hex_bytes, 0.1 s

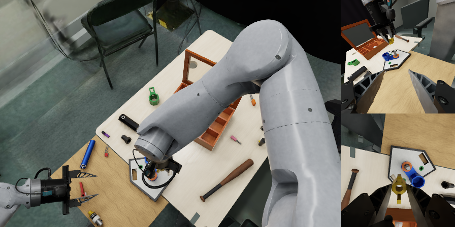R -31 795 224, 0 100 1, -87 0 49, 28. L -246 786 156, 85 47 23, 11 27 -96, 54. Camera 902, 0 88 47, 100 0 0

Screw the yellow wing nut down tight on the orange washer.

84784E81D80D80F7AAFFF7FD8067FF7F77F27FC4AD
